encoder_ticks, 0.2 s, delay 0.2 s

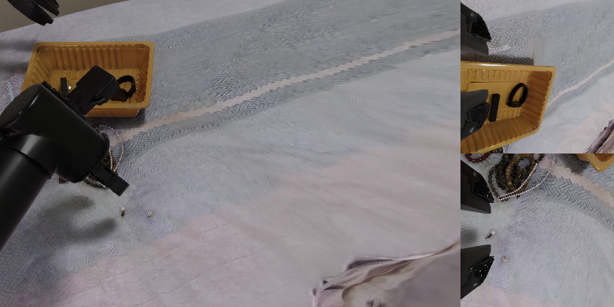R joints -44 -35 44 -98 -108 70 -62, 464 -120 102, 35 15 -93, 40 -92 0, 43. L joints -12 28 14 -119 -4 84 -62, 483 327 183, 58 -45 -69, -38 -89 26, 47. Camera 408 -733 818, 29 60 -75, 90 -44 0
1550,1647,2552,937,816,2848,1340,43,1911,2372,2208,695,2003,3004,1341,47

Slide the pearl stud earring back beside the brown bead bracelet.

1488,1660,2591,984,959,2957,1537,36,1911,2372,2208,695,2003,3004,1341,47
